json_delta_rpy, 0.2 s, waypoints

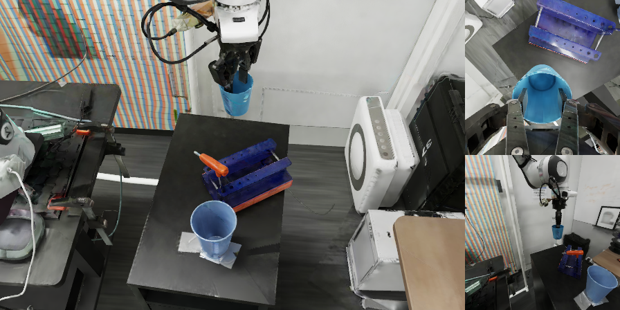R 553 133 231, 0 0 -100, -60 -80 0, 45. Camera 602 -501 821, -5 59 -80, 100 9 0

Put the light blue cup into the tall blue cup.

{"arm": {"position": {"x": -11.3, "y": -44.3, "z": 28.6}, "rotation": {"roll": -0.5, "pitch": 0.2, "yaw": 0.0}, "grip": 0.62}}
